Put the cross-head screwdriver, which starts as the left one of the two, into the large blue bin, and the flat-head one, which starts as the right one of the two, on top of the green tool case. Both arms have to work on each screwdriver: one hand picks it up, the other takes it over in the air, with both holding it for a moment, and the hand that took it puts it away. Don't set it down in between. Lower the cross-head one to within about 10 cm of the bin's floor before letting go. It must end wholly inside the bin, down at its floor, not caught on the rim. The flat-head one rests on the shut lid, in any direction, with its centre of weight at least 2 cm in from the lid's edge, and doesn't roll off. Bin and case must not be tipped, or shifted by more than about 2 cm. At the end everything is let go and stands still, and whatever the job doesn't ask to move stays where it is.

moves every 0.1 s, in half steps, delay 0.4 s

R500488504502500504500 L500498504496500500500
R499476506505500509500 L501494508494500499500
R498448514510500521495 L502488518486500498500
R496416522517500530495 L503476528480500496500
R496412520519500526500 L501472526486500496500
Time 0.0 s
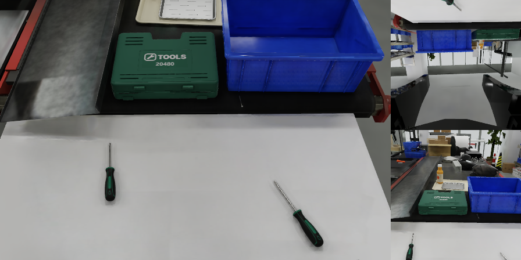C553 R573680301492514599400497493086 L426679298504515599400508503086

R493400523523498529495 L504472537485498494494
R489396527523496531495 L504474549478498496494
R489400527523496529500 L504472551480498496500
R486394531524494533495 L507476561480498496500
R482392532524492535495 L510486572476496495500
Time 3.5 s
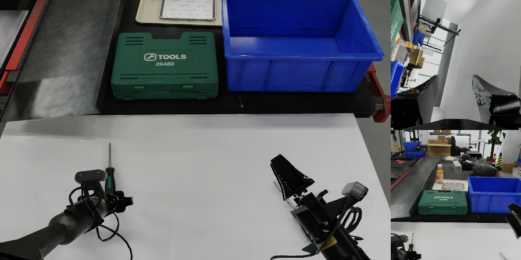C553 R539634334445471579483412456053 L440722358497583555401503489066

R503454492513500508500 L482466502505492509500
R507456491514502504500 L482462502505492509500
R509456491514502504500 L482460502505494509500
R509456491514502504500 L482460502505494509500
R509456491514504504500 L482460502505494509500
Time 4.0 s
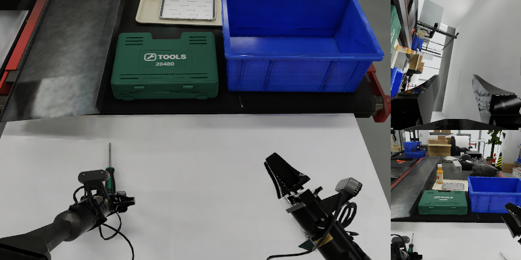C553 R537634335443470577488411457053 L441724359497584554401503489066

R509462491512502503500 L482462502505494507500
R507472493508502503500 L486468502506496505500
R505482494 L492482501
R504492496 L494494499
hold
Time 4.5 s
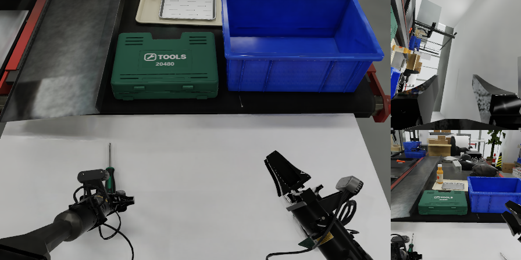C553 R537631335444468576488412454053 L440722359494583555401501487066

hold
hold
hold
hold
hold
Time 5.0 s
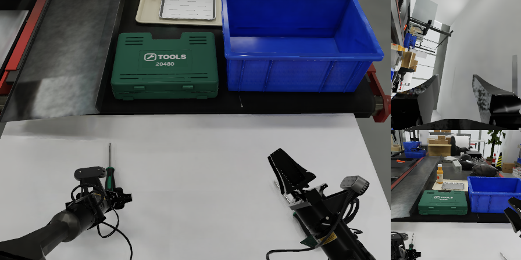C553 R538629334444465575489413451053 L439720359493582556401500486066

L501508512
L501512526
L499522540
L499534544
L498538538
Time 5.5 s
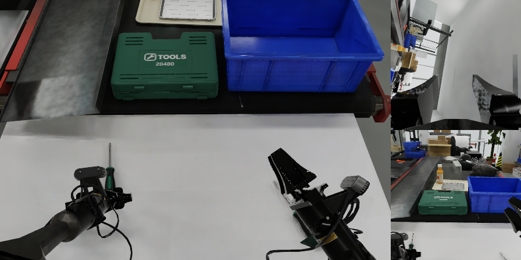C553 R538629334444465575489413452053 L439719360493582557401500486066

L497532530
L497526524498500500490
L499522522500500500490
L500520518500500498494
L500518514
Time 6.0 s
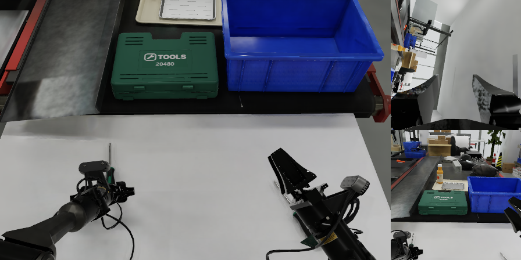C553 R538628334444465575489413452053 L439724367492582556401500486066

L500516514500500498491
L500516516500500498491
L500514514500502498495
L501510512
L501508510
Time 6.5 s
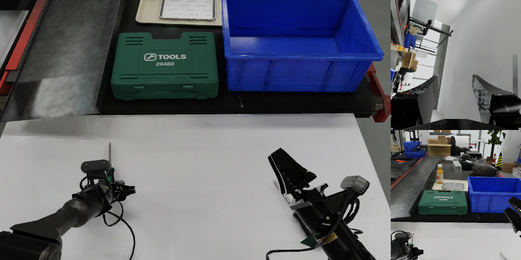C553 R538628334444465575489413452053 L439727369491583556401499486052

L501506508502502498460
L501504506502502498460
L499504506502500498467
L500504504500500498470
L500504502500500498470
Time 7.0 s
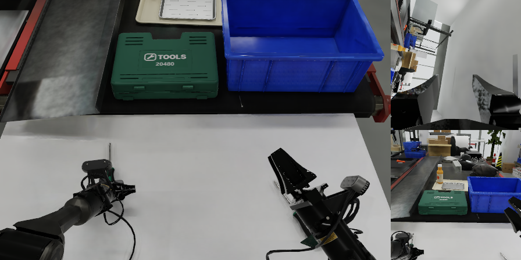C553 R538629334444465575489413452053 L439729371492583556401499486033

L500504502500500498470
hold
hold
hold
hold
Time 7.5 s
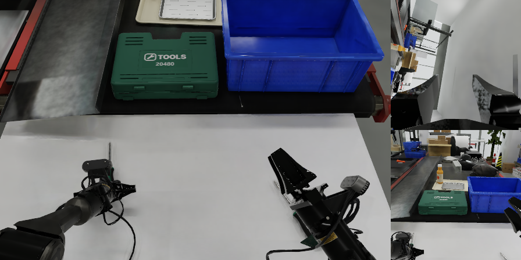C553 R538629334444465575489413452053 L439729371492582556401500487031

L502488500
L504474498
L512444499502506502490
L520416498506512505490
L532398506513522510490
L547394511519534510490
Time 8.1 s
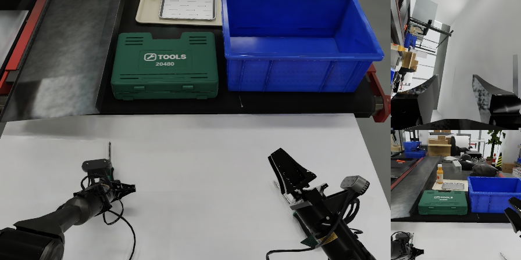C553 R538629334444465575489413452053 L439729371493582556401500487031

L559400515523542513490
L563406515524546515490
L567406516528548515490
L569404512529548513490
L570402508530548516490
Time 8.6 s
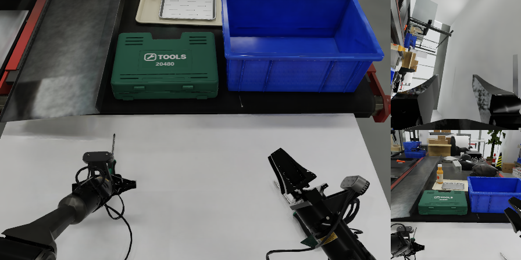C553 R538629334444465575489413452053 L441718372495580559400496498031

L570402504532550516490
L570402500533548514490
L570400500534548516490
L571398496536548518490
L571396492536546516490
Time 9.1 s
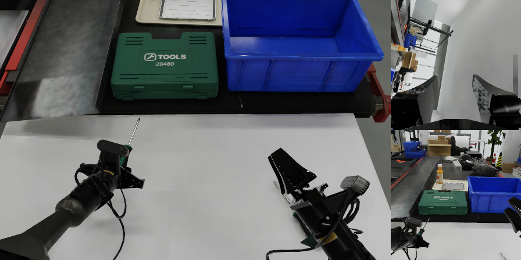C553 R538629334444465575489413452053 L451704374506572569405483525031

L572394488538546516490
L572394484538546516490
L571394480540544517490
L571394476540544517490
L570392472540542517490
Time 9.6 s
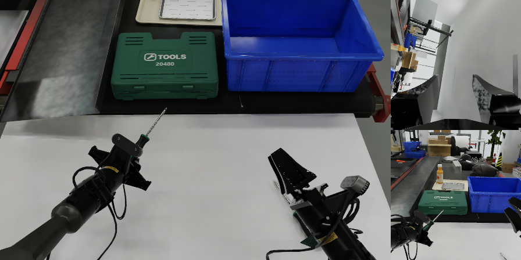C553 R538629334444465575489413452053 L461688374519560578421463548031

L568392469542540517490
L569392464542540517490
L567394461545538515490
L563394457543536513490
L562394455545536511490
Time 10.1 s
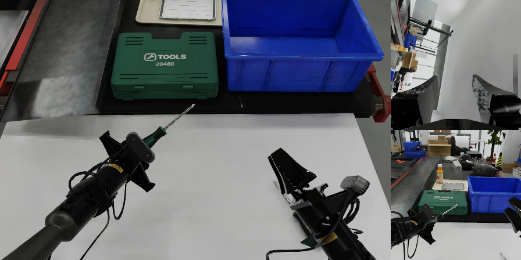C553 R538629334444465575489413452053 L471673372532547582443441556031

L560392452545534509490
L560390448547534509490
L559390444547534509490
L557390442547534509490
L553392438547532507490
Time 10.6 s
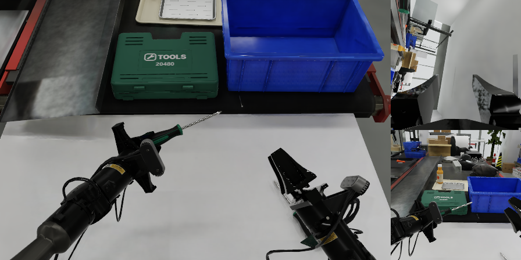C553 R538629334444465575489413452053 L479660367543535583466421551031

L554394434549532510490
L550400433547530507490
L546404435544528505490
L538422446534522502490
L531436455527518497490
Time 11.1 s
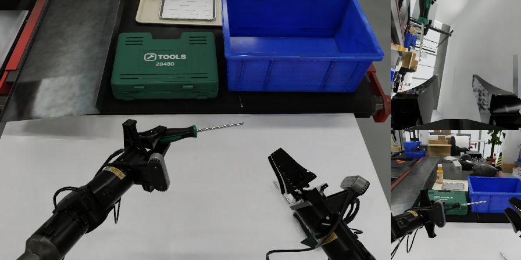C553 R538629334444465575489413452053 L487643358556519581489405530031

L524452468517514494490
L521462476509512489490
L518468480506510487490
L518470482504510486490
L516470482504510486490
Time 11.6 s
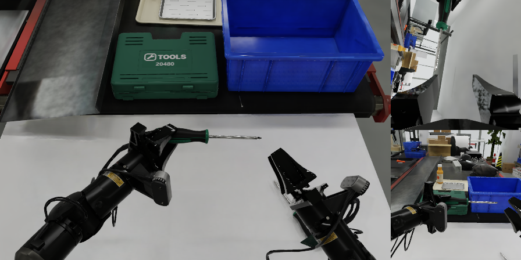C553 R538629334444465575489413452053 L492633351563509577501401511031

L516468482504508486490
L514472485503508488490
L509480491501504490490
L504488496501502494490
L502492500
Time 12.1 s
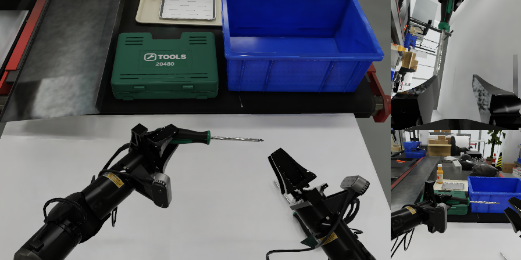C553 R538629334444465575489413452053 L493632349566507575500400509031

L500494500
hold
hold
hold
hold
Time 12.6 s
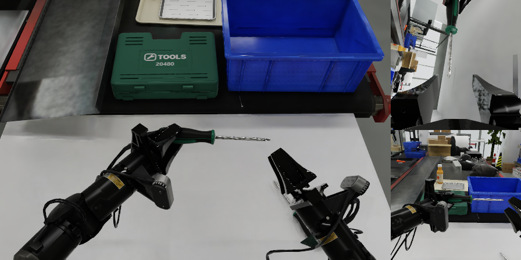C553 R538629334444465575489413452053 L494629348567504574496400509031

R497496512
R496490522
R493486527
R491486529
R489490527
R487490523
R488490521
R490492515
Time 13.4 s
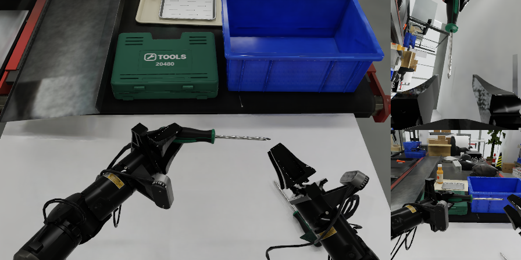C553 R537627337445465576489413451053 L494629348567504574496400509031

R490492515
R490492515
R490490513
R493492509502500500460
R493494505502500500460
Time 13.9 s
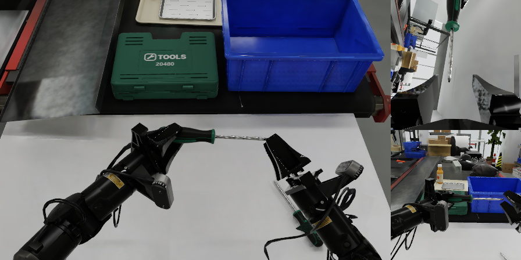C553 R536626340444466576489413452053 L494629348567504574496400509031

R496494504502500500460
R496494504502498500479
R494488499504498502495 L500508504
R494490499504498502495 L500508504
R494492497504498500495 L500508502
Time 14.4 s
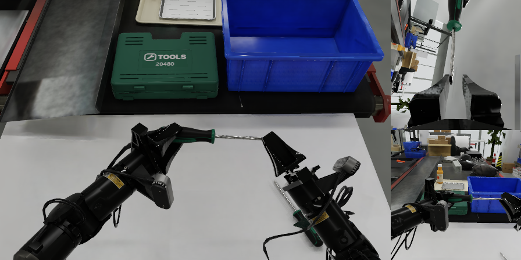C553 R535626342445467577488412453006 L494628348567503574495400508031

R498492498 L502508502
R498492498 L502508500
R498492498 L502508500
R498494498 L502506500
R500496498 L502506500
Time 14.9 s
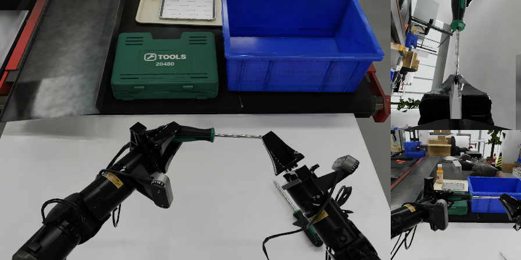C553 R535626342445466576488413453005 L494628348567502574495400508031

R500496498 L502506500
R500496498 L502506500
R498496498 L502506500
R498496498 L502506500
R498496498 L502506500
R500496498 L502504500
R500496498 L502504500
L502504500
L502504500
L502504500
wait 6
L500502500500500500528
L500502500500500500528
L500502500500500500523
R504510502494500503495 L492494503498498496505
R506512505492500503495 L492492503
R506512505492500503495 L492492503
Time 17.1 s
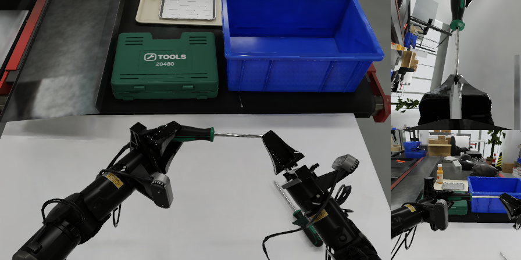C553 R534624342444464574488415450005 L495629348568503573497400507053

R506512505494502501495 L492492503
R506510505 L483492492
R506508505 L474494479
R504506502 L462496461495500493500
R504502502 L454494446495502491500
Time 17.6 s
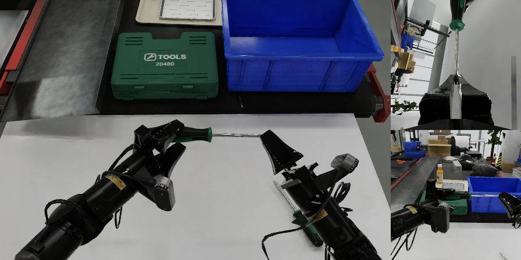C553 R534624342443464574489414450005 L495630348568504573498400507058

R505498509 L467502456486506482500
R506494515502504498495 L481510474478508477500
R510484533507510495495 L497520494469508470500
R512478552509514491495 L506526503463508468500
R520474571510520487495 L509528507463508468500
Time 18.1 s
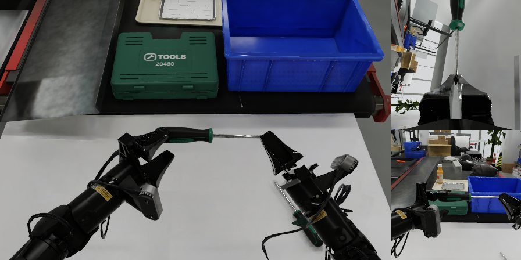C553 R534625342444466575489413452005 L488630342567504574492401513058

R525472581510524485495 L511534513461506469500
R521478567509520489495 L509534513470504478500
R521478567509520489495 L506534515470504478500
R522476571512520487495 L507534513468504476500
R521476561510518487495 L507528511472504479500
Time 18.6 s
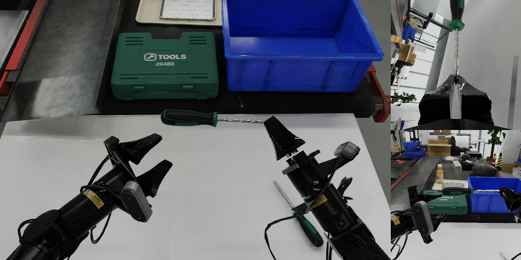C553 R537622352449465579479417449005 L487633341571505570472411535058

R523474563510520485495 L507530513470504478500
R527472567512522485495 L507530513468504476500
R521472559512518487495 L505528511472504479500
R525472559512518485495 L505528509470504478500
R529470564512520483495 L505528511468504476500
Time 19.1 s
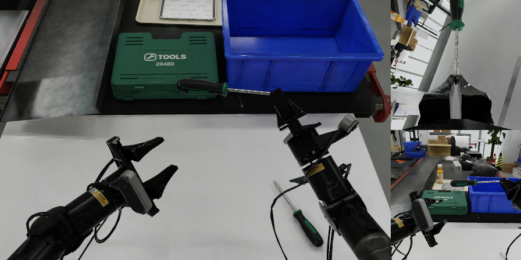C553 R542620365457466584465421450005 L489638343573507568460424551058

R524468551512518485495 L505526509472502481500
R528470554512520483495 L505526509470502478500
R530468558512520481495 L503528508468504476500
R525466547514518483495 L503526506472504479500
R529466550514518483495 L503526506472504479500
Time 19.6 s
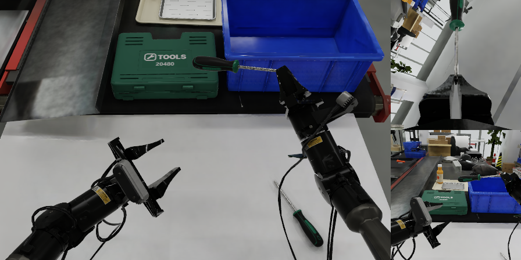C553 R547619380466467588451427453005 L489643345575509565450443565058

R532466552514520481495 L503528508468502476500
R527462541514518483495 L503522506474502481500
R531464542512520481495 L503524506470502478496
R535462546512520479495 L503524506468502476500
R528456533514516481495 L504522504474502481500
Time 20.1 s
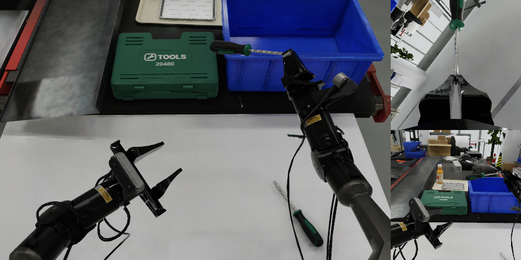C553 R553620394474468591438434458005 L489648347577510563443465575058

R532458534514518480495 L502522504472502479500
R536458538515520478495 L502524504468502476500
R527452527514516481495 L502520502474502479500
R535456528514518480495 L502520504470502478500
R539456531515520478495 L502522504468504476500
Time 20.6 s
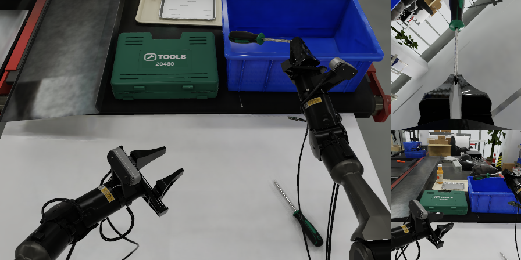C553 R560623406481470594427441467005 L490652348579511561441487579054

R530448520516516480495 L500518504474502481500
R534452520515518478495 L502518502472502479500
R537454524515518476495 L500518502468502476500
R529442511515514478495 L500516500474502481500
R527444511514514480495 L502518500472502479500
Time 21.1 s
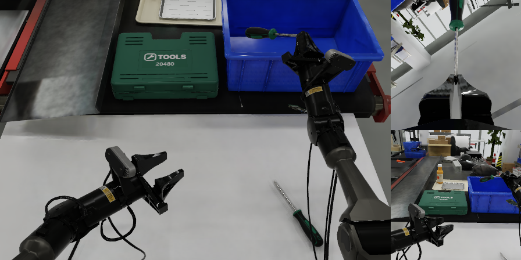C553 R568630420491472596416451478005 L490657348581512558441516579054

R527444513514514480495 L502520500468502476500
R519440514514510481495 L500524502461502471500
R515442514512508485495 L500524502459502469500
R507442507512504487495 L498524500457502469500
R500438500511502489495 L498524500459502469500
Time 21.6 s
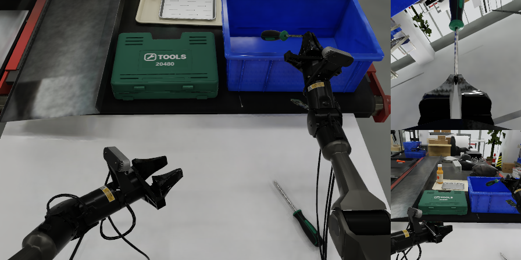C553 R575637429497475597409460487005 L490661349582513556444539573054

R497424488515500492495 L498514498472502479500
R496420483515500492495 L500512498476502481500
R496414479517500492495 L500508498478502483500
R497412477517500492495 L500508498478504481500
R497406475519502492495 L500506496483502486500
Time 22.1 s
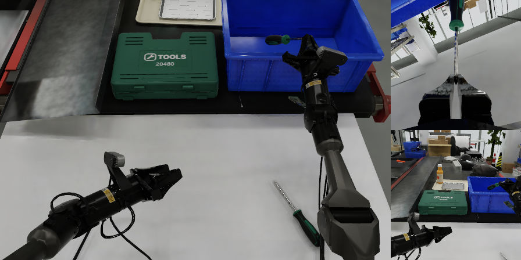C553 R577646437498481598408462491005 L490667350584512553454569556054

R497406473519502492495 L500502496487502486500
R497404473519502492495 L500502498487502486500
R495404473519500492495 L498506498483502486500
R495404473519500492495 L498504498485502486500
R495402473519500492495 L498502496489502489500
